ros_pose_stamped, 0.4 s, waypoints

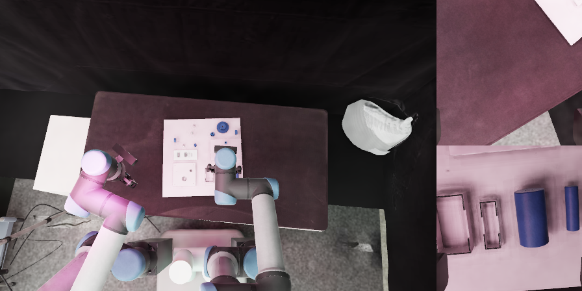R 371 -124 131, 1 0 -100, -7 -100 0, 85. L 330 260 305, 3 1 -100, -64 -77 -2, 85. Camera 140 -86 1445, 26 -1 -97, -1 -100 1
right_pose: {position: {x: 0.3705, y: -0.1242, z: 0.1311}, orientation: {x: 0.999, y: -0.037, z: 0.004, w: 0.002}}
right_gripper: {position: 0.0849}
left_pose: {position: {x: 0.3298, y: 0.2604, z: 0.3050}, orientation: {x: -0.941, y: 0.338, z: -0.011, w: 0.009}}
left_gripper: {position: 0.0849}

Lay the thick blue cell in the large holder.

right_pose: {position: {x: 0.3709, y: -0.1055, z: 0.1041}, orientation: {x: 1.000, y: 0.007, z: 0.000, w: 0.002}}
left_pose: {position: {x: 0.3297, y: 0.2604, z: 0.3048}, orientation: {x: -0.941, y: 0.338, z: -0.011, w: 0.009}}
